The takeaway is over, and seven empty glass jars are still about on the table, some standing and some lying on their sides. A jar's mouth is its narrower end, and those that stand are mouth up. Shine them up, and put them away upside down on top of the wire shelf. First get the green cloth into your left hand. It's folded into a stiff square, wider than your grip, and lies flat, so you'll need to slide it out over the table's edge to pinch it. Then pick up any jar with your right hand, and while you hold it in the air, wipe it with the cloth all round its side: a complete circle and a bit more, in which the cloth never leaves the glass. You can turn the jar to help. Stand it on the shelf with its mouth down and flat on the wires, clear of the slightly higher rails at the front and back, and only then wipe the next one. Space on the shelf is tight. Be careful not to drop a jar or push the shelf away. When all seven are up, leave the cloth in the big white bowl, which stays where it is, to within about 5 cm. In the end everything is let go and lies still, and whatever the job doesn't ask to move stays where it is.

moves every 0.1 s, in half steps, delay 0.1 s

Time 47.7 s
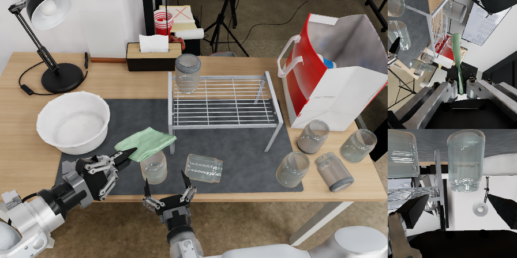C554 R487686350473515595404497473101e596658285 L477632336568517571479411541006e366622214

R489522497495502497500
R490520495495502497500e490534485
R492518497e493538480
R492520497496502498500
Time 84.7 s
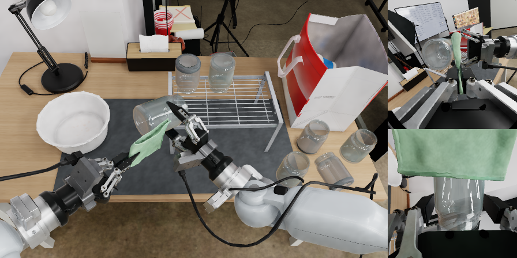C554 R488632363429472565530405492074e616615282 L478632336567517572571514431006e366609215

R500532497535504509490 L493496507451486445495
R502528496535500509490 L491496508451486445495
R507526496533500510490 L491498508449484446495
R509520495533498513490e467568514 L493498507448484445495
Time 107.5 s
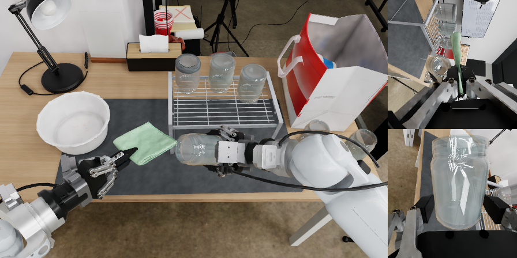C554 R512657352435563543502445583075e624645266 L477632337568516572498403524006e387560227

R464478508510480467490
R470482508508482466490
R474484510508482466490e460424560
R474486510505482466490e457418554
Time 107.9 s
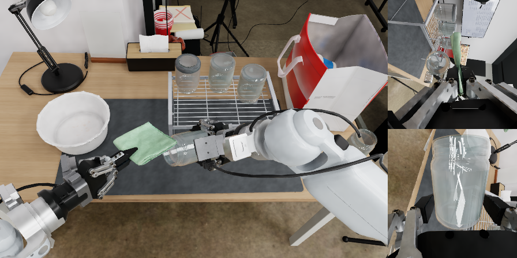C554 R505655352446575538476443578075e616634279 L477632337568516572498403524006e387560227

R478488511505480466490
R478486511503478468490
R481488512500480467490
R488488511501490480490e469428519
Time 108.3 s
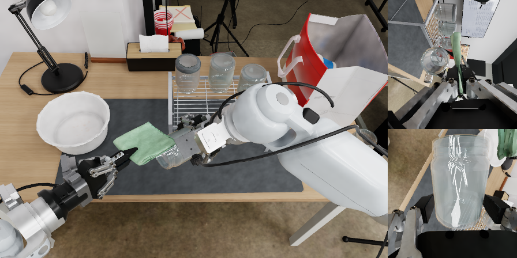C554 R500653353460586532451450571075e606620289 L477632337568516572498403524006e387560227

R489488512501490486490e477426510
R497490511498488483490
R490490509498486483490
R491492508498492489490e474448507
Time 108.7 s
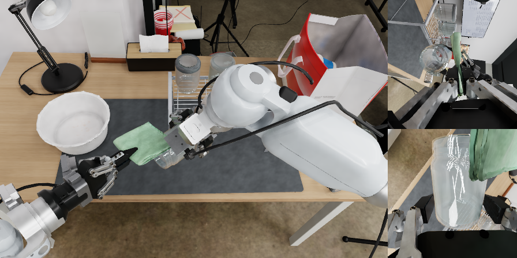C554 R498652354468590528438458566075e599608293 L477632337568516572498403524006e387560227

R491488508498492489490e473436503
R494482511499488484490
R494484508499492490490
R498492507
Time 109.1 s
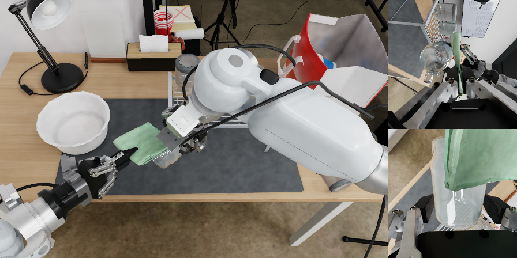C554 R496650355474594524430465562075e594599294 L477632337568516572498403524006e387560227

R501496504
hold
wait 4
R497484500
R496470501
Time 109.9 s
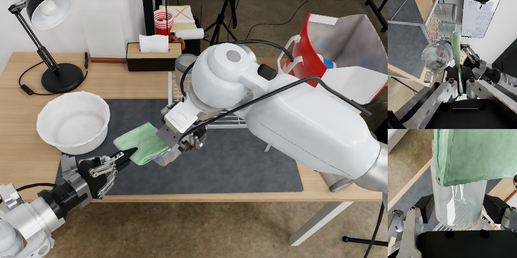C554 R496649355474594523430465562075e593598295 L477632337568516572498403524006e387560227

R499474501502498506490 L500500500491498492495e513486502
R503486497506496510490e531468475 L500502497483496483495e513488502
R507490493510492518490e556476464 L499508496466494468495
R515488492514490519490 L502510496454490455495
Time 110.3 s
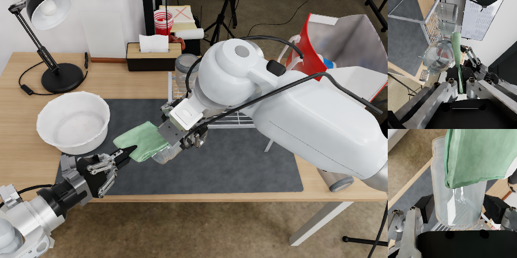C554 R496646355469592524430460560075e596596292 L477631337568515572487406532006e388559227

R510484494514490525490 L502508496449490449495
R505482490512490529490 L506506492447490443495
R503480492511490533490 L505504493445490442495e457552479
R503480492509492535490 L507504493445490442495e450568474
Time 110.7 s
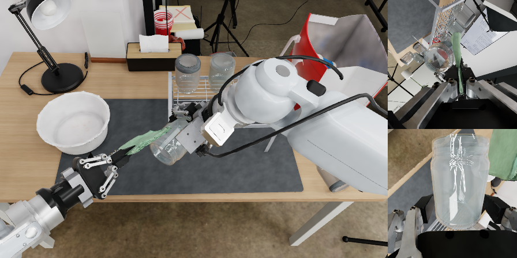C554 R498644353452583529435444551075e609600285 L476632337567516572451437560006e385563225

R502478496508496536490 L509500492447490440495
R499478496507498534490 L509498492448490442495
R497478497507502534490 L509500492447492443495
R496478498505504536490 L509498492447492443495e471556483
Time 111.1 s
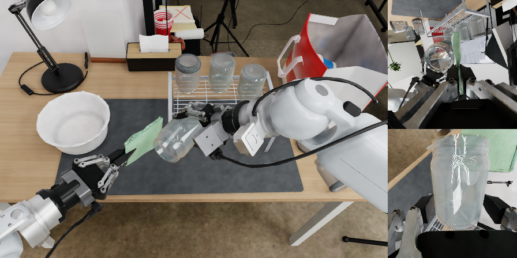C554 R499639353433567532449427546075e620609277 L476632337567516573428491568006e377574221

R494478500505506536490 L510494491448490442495
R493480501507510534490 L512492492448490439495
R490486501505512533490 L510494494448490439495
R487490501505514530490 L510494494448492442495
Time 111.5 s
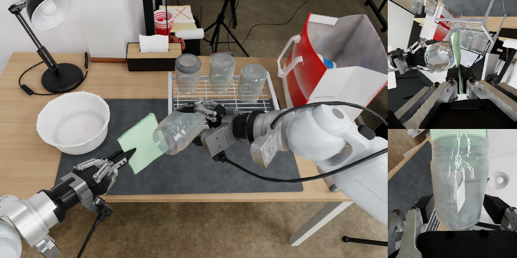C554 R498634355421546540472415544075e627616269 L477633337567516573430549553006e371585218

R486492502507516529490 L510492494448490442495
R486494502508518527490 L507490496450490440495
R483500502508518525490 L507492493450490440495
R481504503509518522490 L506492498448488442495e493528495
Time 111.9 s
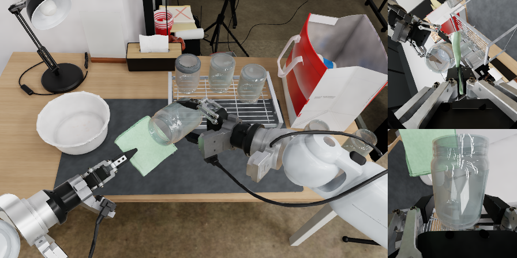C554 R496630357419526553497408540075e629622266 L477632336567515573458589520006e369595216

R481506503512520519490 L506492498447488440495e496520498
R479510503513520518490 L506494498448490442495
R476514500515518516490e481550517 L503494497448488442495
R479518503515520514490e473556521 L500492500448488442495
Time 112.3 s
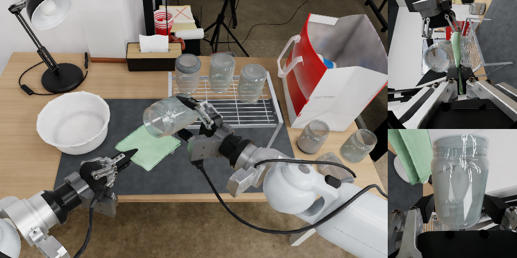C554 R494629361427508568516406529075e628629267 L478632336567516573500598478006e367600216

R481520503519518512490 L500492500448488442495
R480520502521518511490 L501492501450488440495
R484528503522516510490 L500494503448486442495
R484528503525514510490 L498494504448486442495
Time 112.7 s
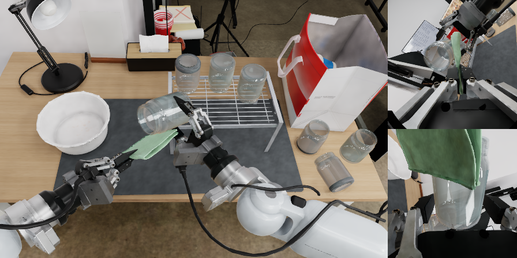C554 R492629363438489578528405509075e622639271 L478632336567516572542572445006e367604215

R491536505525514507490 L497492503448486442495
R491536502528512507490 L497492503448486442495
R494536502528510507490 L495488507449486443495
R497536503529508506490 L494492508449486443495
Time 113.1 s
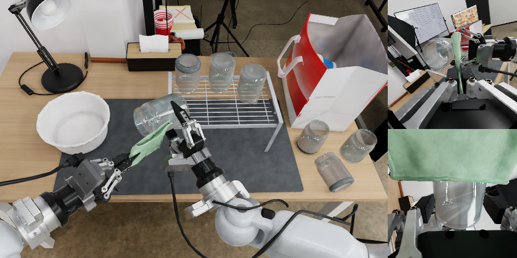C554 R490632364447468578534407486075e614649275 L478632336567517572569521431006e367606215

R501530499531504507490 L493494507448484442495
R502528496531502507490e466558492 L491498508447484443495
R505526493531500507490e466554492 L491498508447484443495
R509522495531498510490 L491500508447484443495
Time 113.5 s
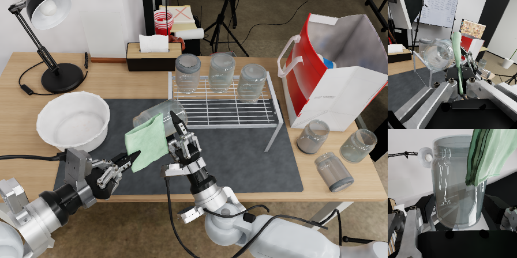C554 R489637363450448570539415465075e607659275 L478631336568516572572463441006e366608215

R512514492531496510490 L493502507449486446495
R510514491526494509490 L494504505453488451495
R507508493519496507490 L493506504467490465495
R506504492515496508490 L493506504472492471495
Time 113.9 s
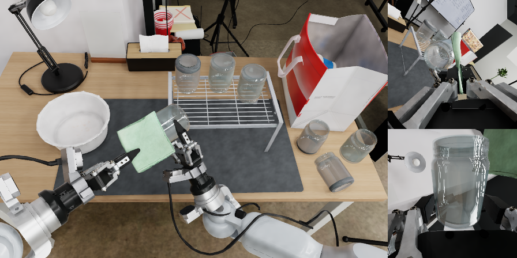C554 R491639362452433557545426451075e601665276 L478631336568516572554422467006e366608215

R505500485516492509490 L496504504467492465495
R508498482518492511490 L496504504467492465495
R506498489511496506490 L496508504483494483495
R502498496 L494508502495496497495
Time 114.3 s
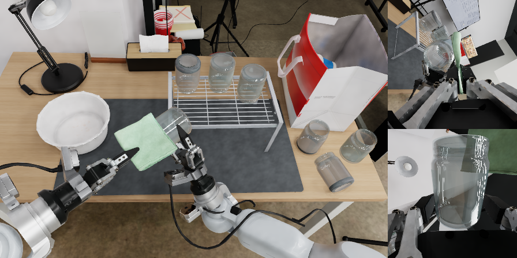C554 R492640360454425547552434446075e597667277 L478631336568515572535407487006e366609215

R502494496 L496508501
R502494496 L499506501
R502494496 L499506501
R502494496 L499506501
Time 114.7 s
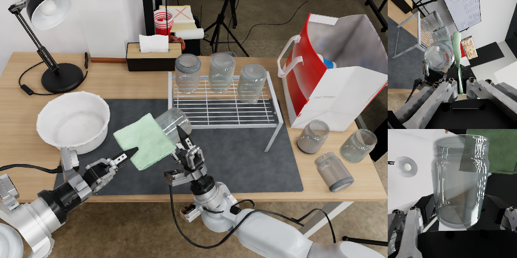C554 R492640360454425547552434445075e597668277 L478631337567516572535407488006e366609215

R502494496 L497506500
R502494496 L497506500
R500494497 L499506501
R500494497 L499506501
R500496497 L499506501
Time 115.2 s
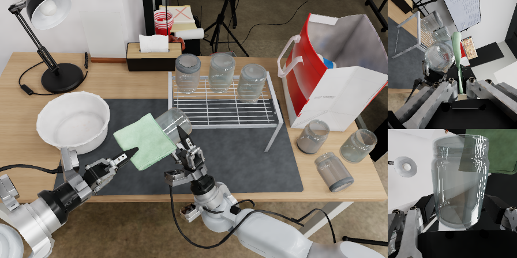C554 R492640359454424547552434445075e597668277 L478631336567516572535407488006e366609215

R500496497 L499504501
R500496497 L499504501
R499496499 L497504500
L497504500
L499504501
L499504501
L499504501
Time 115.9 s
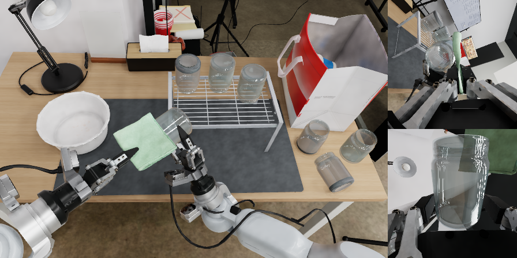C554 R492640359454424546552435445075e597668277 L478631336567516572535407488007e366609215

L499504501
L499504501
R509518513499504496490 L499504501
R521536527498508494490 L497504500
R543544542495518486490 L497504500
R558546550493524480490
